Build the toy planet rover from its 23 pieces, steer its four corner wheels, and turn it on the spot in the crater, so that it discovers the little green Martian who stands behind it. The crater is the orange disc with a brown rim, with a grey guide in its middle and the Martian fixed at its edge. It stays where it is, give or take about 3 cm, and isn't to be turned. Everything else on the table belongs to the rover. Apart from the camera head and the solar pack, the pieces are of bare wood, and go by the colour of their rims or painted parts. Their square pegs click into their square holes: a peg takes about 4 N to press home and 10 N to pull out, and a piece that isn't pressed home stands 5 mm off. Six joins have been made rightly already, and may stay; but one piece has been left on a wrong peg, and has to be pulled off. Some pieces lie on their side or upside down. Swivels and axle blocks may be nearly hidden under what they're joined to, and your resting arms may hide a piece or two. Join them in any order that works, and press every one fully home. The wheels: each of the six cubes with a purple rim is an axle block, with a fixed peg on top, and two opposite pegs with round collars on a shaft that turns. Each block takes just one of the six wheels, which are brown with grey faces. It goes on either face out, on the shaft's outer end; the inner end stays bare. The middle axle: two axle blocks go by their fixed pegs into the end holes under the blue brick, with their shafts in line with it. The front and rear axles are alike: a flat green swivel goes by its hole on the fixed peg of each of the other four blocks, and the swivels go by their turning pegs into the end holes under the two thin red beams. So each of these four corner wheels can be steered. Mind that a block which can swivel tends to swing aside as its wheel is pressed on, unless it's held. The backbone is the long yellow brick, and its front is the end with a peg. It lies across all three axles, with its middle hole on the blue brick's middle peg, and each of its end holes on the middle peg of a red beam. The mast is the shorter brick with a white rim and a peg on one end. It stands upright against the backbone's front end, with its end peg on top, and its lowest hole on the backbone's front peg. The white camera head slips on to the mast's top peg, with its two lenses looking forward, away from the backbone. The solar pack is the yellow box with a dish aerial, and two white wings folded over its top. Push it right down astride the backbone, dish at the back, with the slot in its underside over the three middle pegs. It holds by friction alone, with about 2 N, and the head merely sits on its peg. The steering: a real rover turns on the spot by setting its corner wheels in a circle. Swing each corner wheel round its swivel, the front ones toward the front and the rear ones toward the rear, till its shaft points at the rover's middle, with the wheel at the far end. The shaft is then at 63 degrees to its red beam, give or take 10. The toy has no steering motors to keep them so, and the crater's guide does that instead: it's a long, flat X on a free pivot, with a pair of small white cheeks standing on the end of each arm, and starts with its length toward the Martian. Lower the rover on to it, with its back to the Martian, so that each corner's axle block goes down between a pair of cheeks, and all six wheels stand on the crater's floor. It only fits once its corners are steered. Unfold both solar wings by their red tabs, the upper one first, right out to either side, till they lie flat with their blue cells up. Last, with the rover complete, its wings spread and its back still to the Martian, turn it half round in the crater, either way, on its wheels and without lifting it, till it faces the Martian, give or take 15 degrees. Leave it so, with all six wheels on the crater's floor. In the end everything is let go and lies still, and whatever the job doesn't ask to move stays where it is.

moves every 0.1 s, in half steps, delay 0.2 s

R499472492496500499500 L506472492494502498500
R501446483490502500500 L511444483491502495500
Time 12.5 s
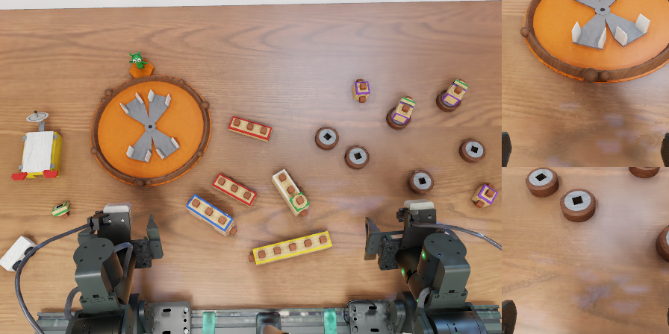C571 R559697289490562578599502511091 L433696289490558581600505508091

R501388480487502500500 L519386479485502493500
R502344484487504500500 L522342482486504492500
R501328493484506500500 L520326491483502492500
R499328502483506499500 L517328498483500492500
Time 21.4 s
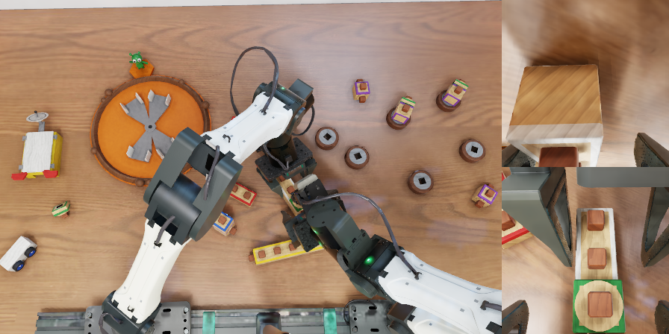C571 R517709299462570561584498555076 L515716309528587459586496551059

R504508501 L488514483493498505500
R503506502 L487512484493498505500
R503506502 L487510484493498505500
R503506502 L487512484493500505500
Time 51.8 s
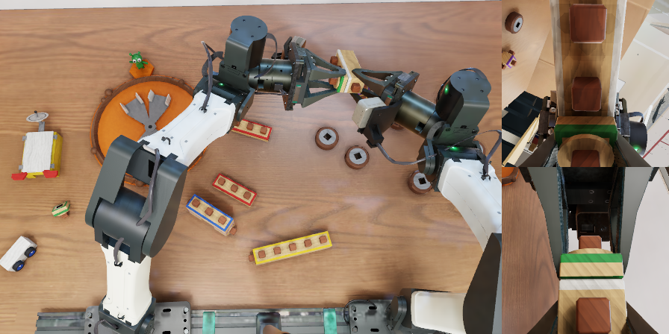C571 R539663347425519564512409541031 L533660344599513501512410543030

R556496532502530494490 L467518522496492502490
R565496537502534494490 L465522525496492502490
R573496540503536492490 L459524529495490503490
R582494545502542491490 L454526532495490503490
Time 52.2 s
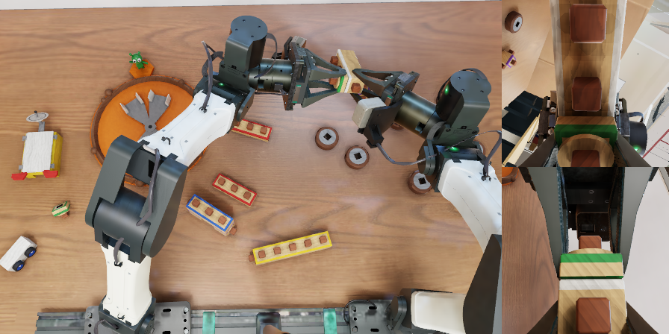C571 R539663347426519564512409541031 L533660344599513501511410543030

R588494550502546491490 L450528534495488503490
R596492553503548490490 L447530535495488503490
R602492555503550490490 L445532538492488504490
R600492554505550491490 L445532538492488504490
R587488548503544492490 L454530530492490504490
R542482528507522495490 L489532501492498504490
R529480521508514496490 L503534490492502504490
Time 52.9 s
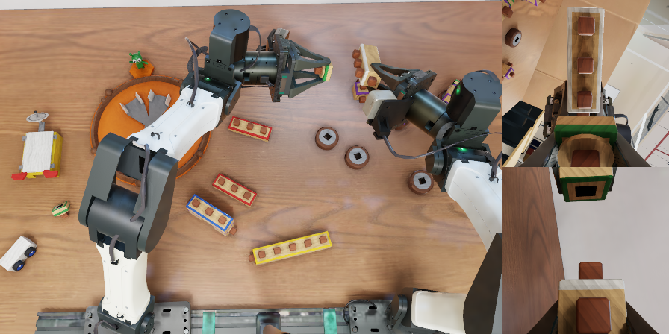C571 R549664351440523576516409539031 L524660351599513510508410543030

R519480515507508498490 L506532487493504502490
R511480512506504499490 L506530482495508503490
R514478511506504499490 L505532484492506504490
R517478514506506499490 L504534485492504504490
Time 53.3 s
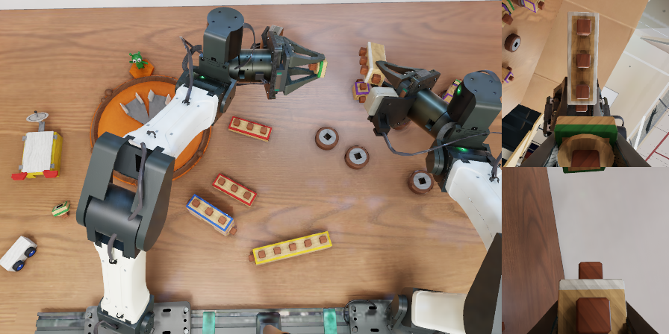C571 R550665352442523578516409539031 L524660352599513510508410543030

R517478514507506498490 L506532487492504504490
R517478514507506498490 L506532487492504504490
R516478512506506499490 L506532487492504504490
R516478512506506499490 L506532487492504504490
R516478512507506498490 L506532487492504504490
R516478512506504499490 L503532487492504504490
R511478512506504499490 L500530490493502502490
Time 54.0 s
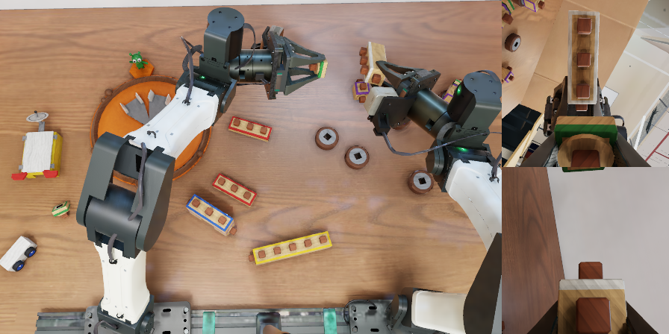C571 R551665352443524578516409539031 L525660351599513509508410543030

R507478511506502499490 L501524493
R504482508 L501516496
R502488504 L501508498
R502496501 L500506500
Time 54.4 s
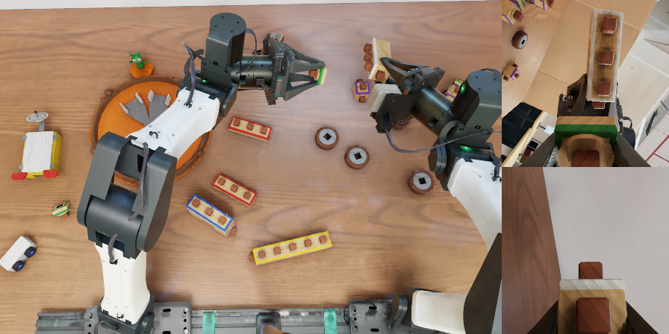C571 R552663354444522580516408537031 L525663350599515508509412546030

L500506500
L500506503
L500506503
L500506503
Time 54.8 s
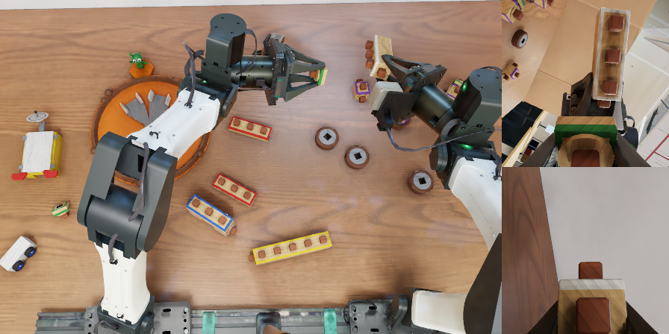C571 R552662354444522580516408536031 L525663349599514508509411545030

L500506503
L500504503
hold
hold
hold
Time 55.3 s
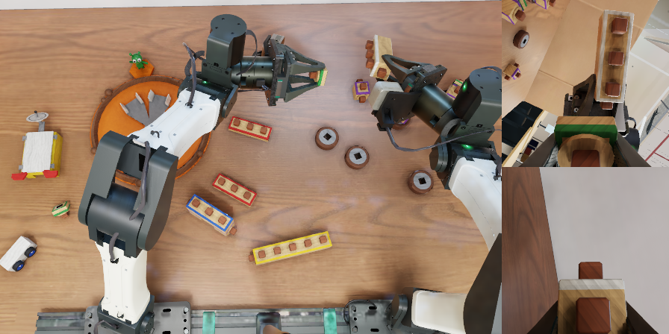C571 R552662354444522580516408536031 L525664350599515508510412546030

hold
R502502497489506507490 L512502517497494508490
R507504495479512514490 L522506533492488517490
R514504488464524523490 L537510553491480531490
R520496485456534529490 L546506564498476542490
R525490479453542534490 L539508557506476553490
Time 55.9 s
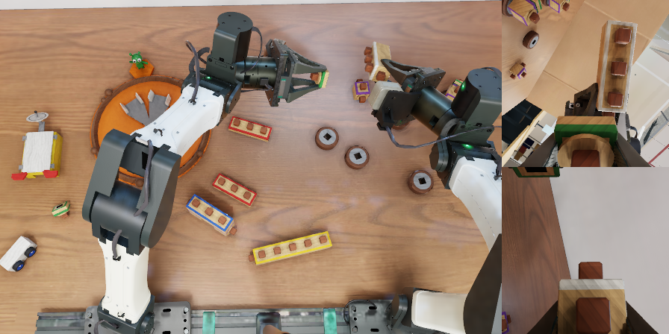C571 R553666352446530579523416548031 L528669351597525507516420558030

R525492474450546534490 L528514548510478561490
R523494475459542529490 L507534526514484570490
R519492479469538524490 L493550512516490574490
R513490490483526515490 L475588496515498581490
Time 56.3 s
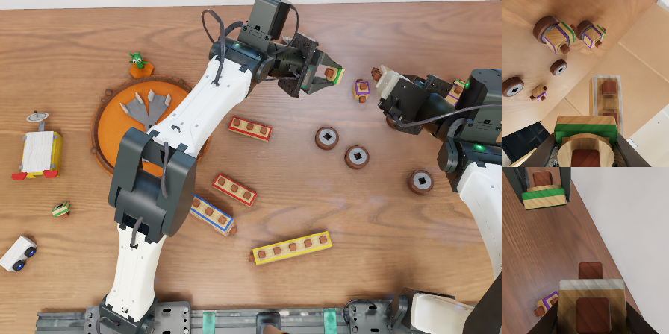C571 R557668346457546577548439563031 L534673354583556510535436568030

R504490498492514507490 L463618489514506585490
R499490502499506502490 L444640474511516593490
R496490499 L429646464510524597490
R493492499 L422624464509532591490
